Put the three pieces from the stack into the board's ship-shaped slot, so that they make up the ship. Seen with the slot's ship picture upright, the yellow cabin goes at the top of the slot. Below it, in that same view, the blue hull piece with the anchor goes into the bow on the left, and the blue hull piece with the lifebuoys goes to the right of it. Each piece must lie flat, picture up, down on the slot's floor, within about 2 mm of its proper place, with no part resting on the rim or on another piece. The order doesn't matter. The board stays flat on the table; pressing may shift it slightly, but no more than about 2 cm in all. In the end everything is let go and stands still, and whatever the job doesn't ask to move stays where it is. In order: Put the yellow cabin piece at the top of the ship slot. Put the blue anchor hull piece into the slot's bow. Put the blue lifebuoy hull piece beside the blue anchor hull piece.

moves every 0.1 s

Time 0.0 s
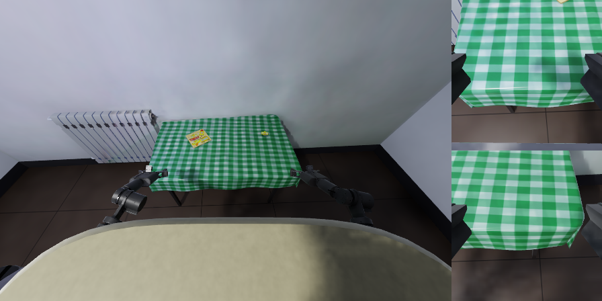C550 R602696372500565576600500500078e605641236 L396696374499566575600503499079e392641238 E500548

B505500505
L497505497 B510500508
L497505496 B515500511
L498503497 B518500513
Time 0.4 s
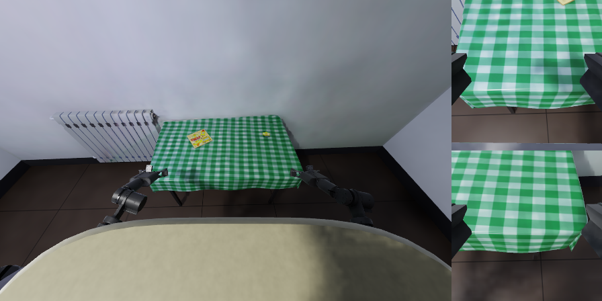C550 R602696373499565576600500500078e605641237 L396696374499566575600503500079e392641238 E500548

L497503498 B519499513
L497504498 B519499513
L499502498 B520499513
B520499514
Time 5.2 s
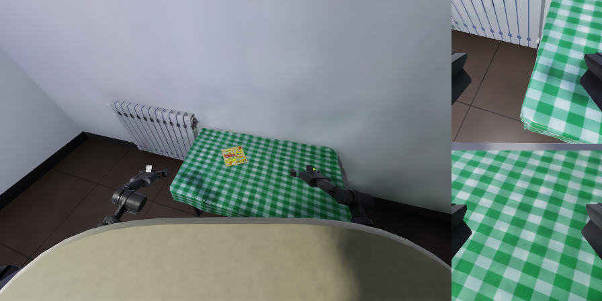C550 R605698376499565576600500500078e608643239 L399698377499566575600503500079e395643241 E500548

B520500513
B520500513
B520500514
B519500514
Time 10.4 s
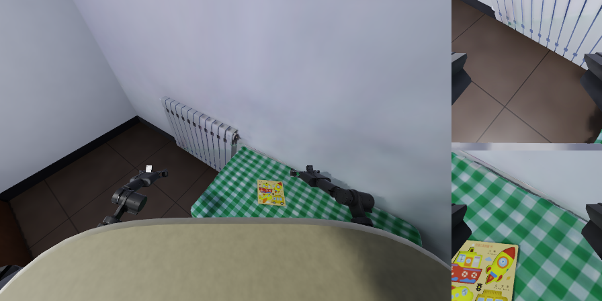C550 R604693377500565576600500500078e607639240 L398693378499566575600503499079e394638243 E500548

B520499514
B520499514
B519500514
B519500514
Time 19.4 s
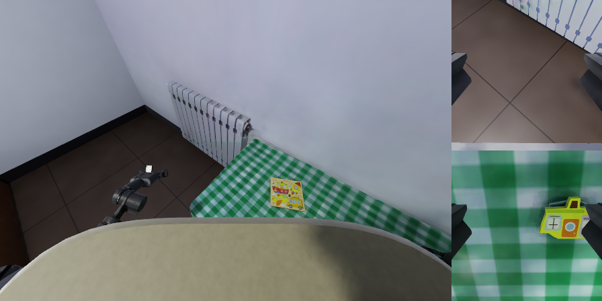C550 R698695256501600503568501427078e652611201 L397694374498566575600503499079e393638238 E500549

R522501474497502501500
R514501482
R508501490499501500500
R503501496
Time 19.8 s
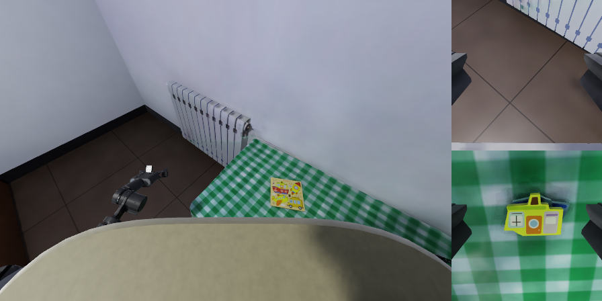C550 R703695250500600501567500425078e654608199 L397694374498566575600503499079e393638238 E500549

Re504495499
Re504495499
hold
hold
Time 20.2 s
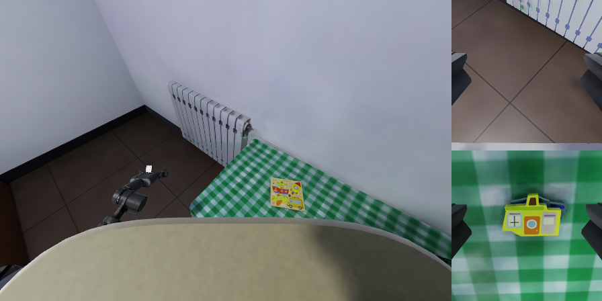C550 R703695250501600501568500426078e654607198 L397694373498566575600503499079e393638238 E500549

hold
R497504497
R494509493
R489518489
R486524486500498500500
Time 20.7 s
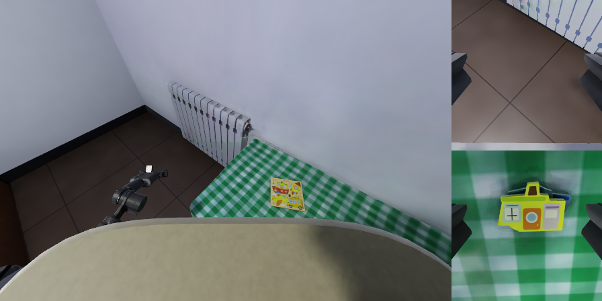C550 R700700246501600501567500426078e652608196 L397694373498566575600503499079e393638238 E500549

R492522491
R500517498
R503512502e504496501
R503509503e506495500
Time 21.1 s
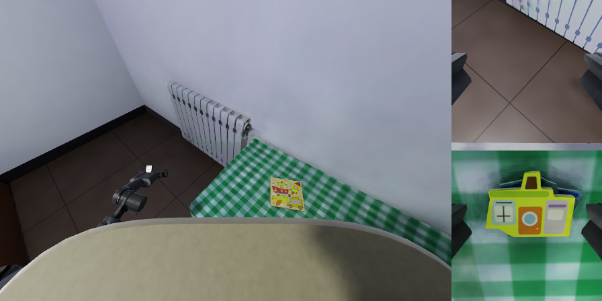C550 R700707245501600501568500427078e650609196 L397694373498566575600503499079e393638238 E500549

R502504501
hold
hold
hold
R500501500500500500494
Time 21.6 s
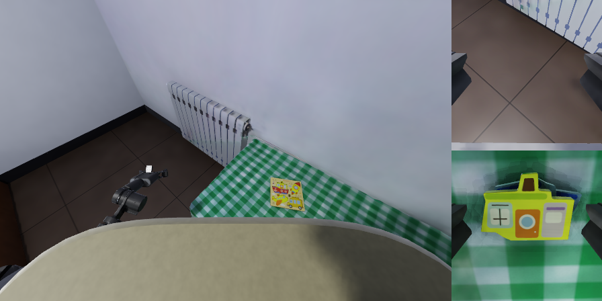C550 R700708245501600500569500427078e651608196 L397694373498566575600503499079e393638238 E500548

R500501500500500500494
R500500500500500500494
R500500500500500500489
R500501500500500500489
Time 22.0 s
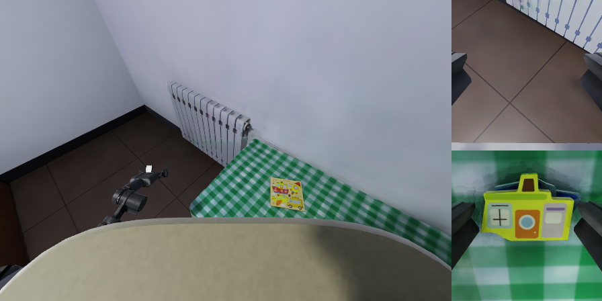C550 R700708245501600500568500427067e651608196 L397694373498566575600503499079e393638238 E500548

R500501500500500500489
R500500500500500500489
R500500500500500500494
R500500500500500500494
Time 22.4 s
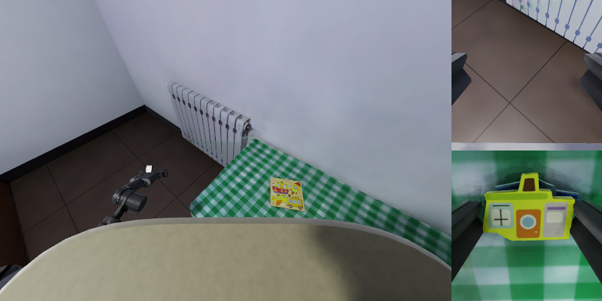C550 R700708245501600500568500427063e651608196 L397694373498566575600503499079e393638238 E500548

R500500500500500500494
R500501500500500500504
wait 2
R500495500
R500490500
R493485506
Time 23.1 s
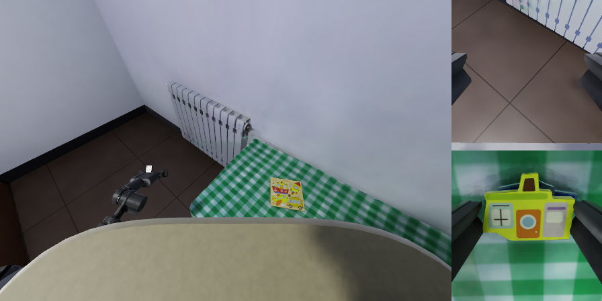C550 R700705246501600501568500427063e651608195 L397694374498566575600503499079e393638238 E500548

R486481512
R476487522
R468494529
R470497526
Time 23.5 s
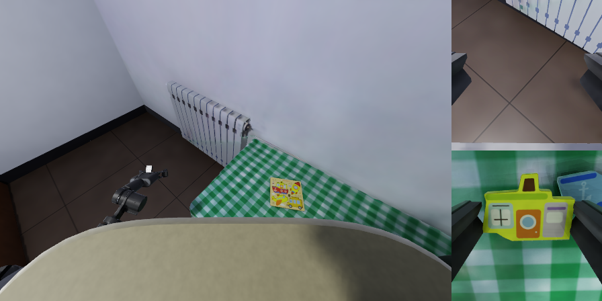C550 R689700256501600501568500427063e651608196 L396694373498566575600503499079e393638238 E500548

R476497521
R485499514
R491500509
R496500504
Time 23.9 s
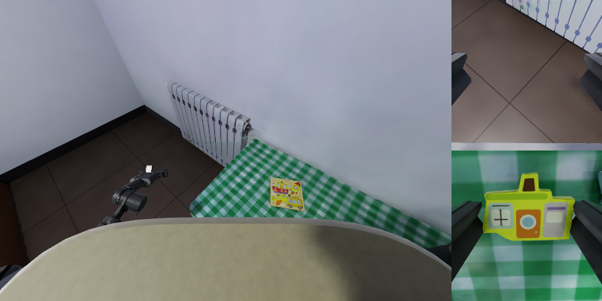C550 R683699261500600501568500427063e651610198 L397694373498566575600503499079e393638238 E500548

hold
hold
hold
R495500504
R491501508500499500500
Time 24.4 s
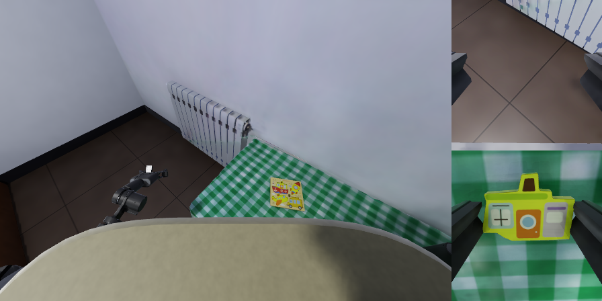C550 R681699262501600500569500427063e651610199 L397694373498566575600503499079e393638238 E500548

R480501517500497500500
R471501525500496500500
R463501533500493500500
R458501538500491499500
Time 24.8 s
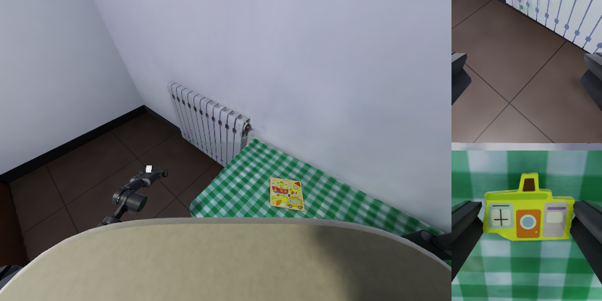C550 R668700273501600500574500432063e652612205 L397694373498566575600503499079e393638238 E500548

R456501540500490499500
R456501539500490500500
R456501540500489500500
R455501540500489500500
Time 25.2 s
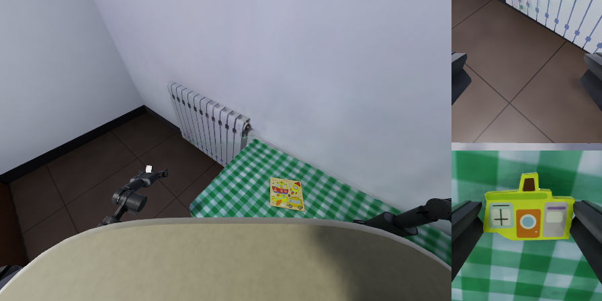C550 R649701289501600499583499444063e653616220 L396694373498566575600503500079e393638238 E500548

R456501541501489500500
R456500541501488500500
R455500540500488500500
R455501541500489500500
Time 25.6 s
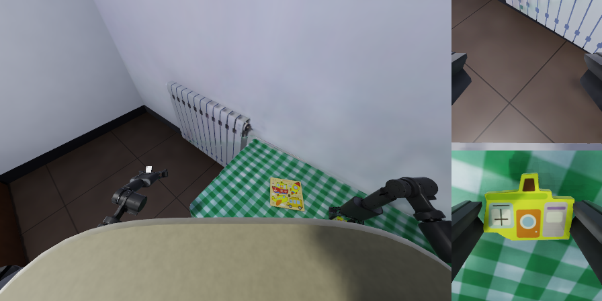C550 R632703304501600500591499458063e649623237 L398695371498566575600503500079e395639235 E500548

R454501541500489500500
R454500541500489500500
R454500541501490500500
R454500541501491500500
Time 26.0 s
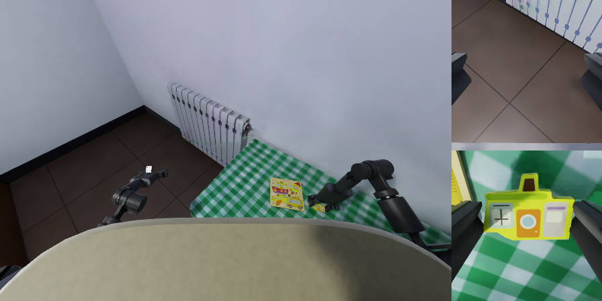C550 R614703320501600500596498472063e636627255 L398695371498566575600503500079e395639235 E500548

R453500540500492500500e465500543
R453500540500493500500
R454500541500495500500
R453500540
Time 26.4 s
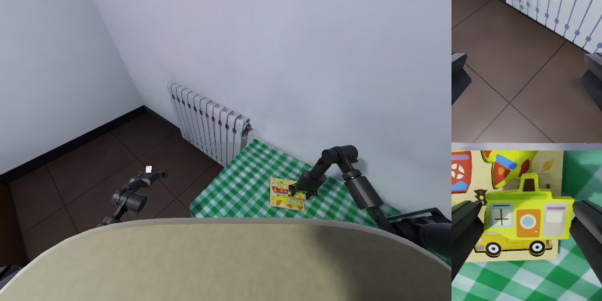C550 R595704336502600499598498479063e620625272 L398695371498566575600503500079e395639235 E500548

R457500537
R462501533
R472505526
R481508521
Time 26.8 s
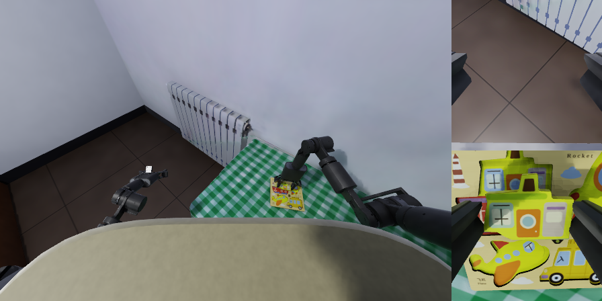C550 R581706349501600499598498480063e606621284 L398695371498566575600503500079e395639235 E500548

R491508513
R498508507
R500505503
hold
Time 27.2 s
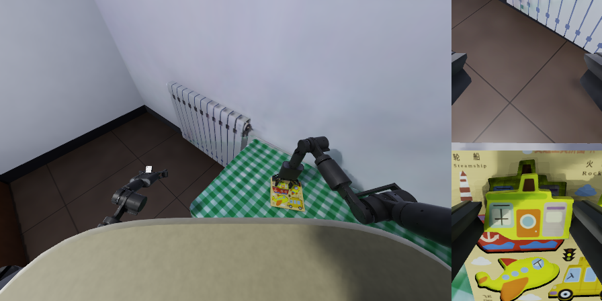C550 R578707353502600499598498479063e601618288 L396694373498566575600503500079e393638238 E500548

hold
hold
hold
R500503502502499501500
R500505503503499502500
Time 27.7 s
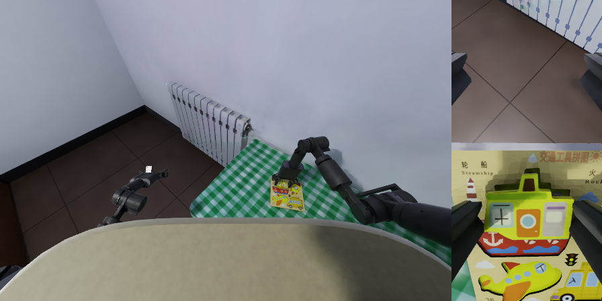C550 R578707354501600501598500480063e602618288 L396694373498566575600503500079e393638238 E500548

R501506503
R501506503
R500503502
hold
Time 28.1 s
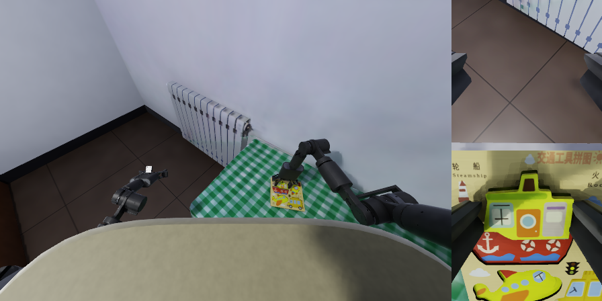C550 R578710354500600502598501480063e602619287 L396694373498566575600503500079e393638238 E500548

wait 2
R500501500
R500502500
R500502501
R500502501
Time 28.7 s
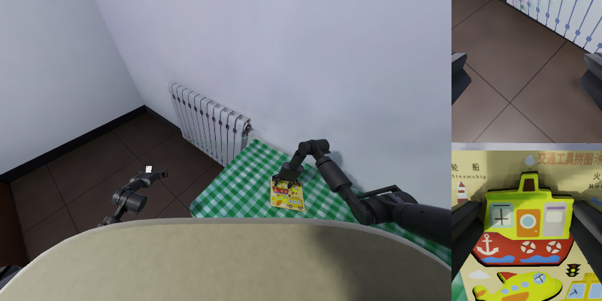C550 R578710355500600502598501480063e602618287 L396694373498566575600503500079e393638238 E500548

hold
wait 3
R500501500
R500502500
R500502500500500500514
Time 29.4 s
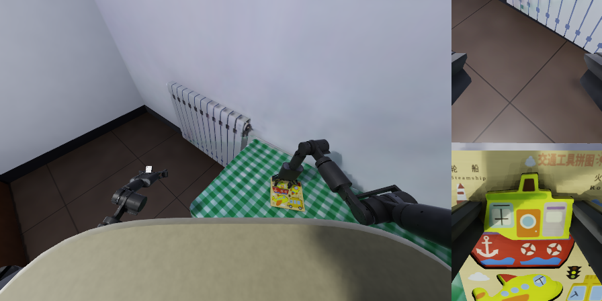C550 R578711355500600502598501480063e602618287 L396694373498566575600503500079e393638238 E500548

R500501500500500500514
R500500500500500500512
R500500500500500500505
hold
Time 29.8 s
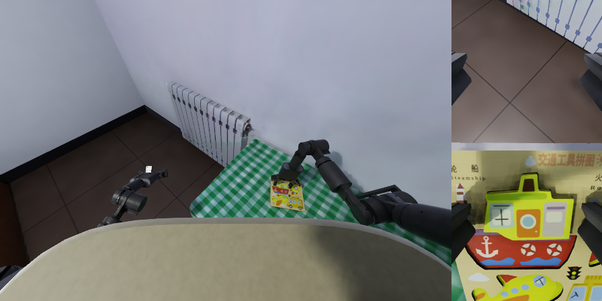C550 R578711355500600502598501480074e602618287 L396694373498566575600503500079e393638238 E500548

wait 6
R499494500
R500488500
R509482493
R518478484
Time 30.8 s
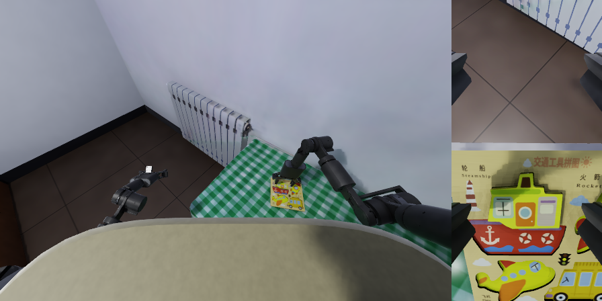C550 R580704354500600503598501482074e606619285 L396694373498566575600503500079e393638238 E500548

R533488470
R542498462500502500500
R547503457499505499500
R546502457499505499500
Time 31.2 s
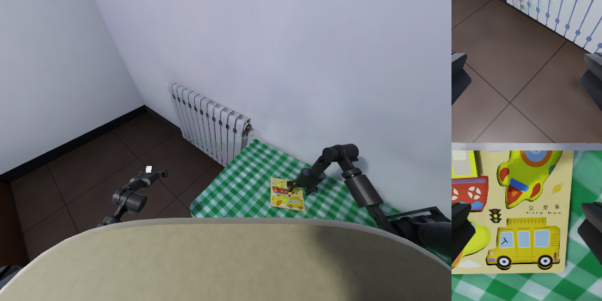C550 R597702338500600502598501478074e622625271 L396694373498566575600503500079e393638238 E500548

R546501458500506500500
R546502458500507500500
R546502457499507500500
R545501457499507500500
